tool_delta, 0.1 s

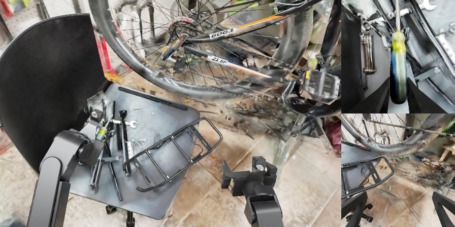R 244 735 309, -8 37 93, 100 -2 10, 100. L -193 753 355, 7 91 42, 92 10 -38, 24. Camera 826, 4 84 54, 100 -5 0

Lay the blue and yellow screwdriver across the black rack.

R500500500500500500499 L519510482497503518476
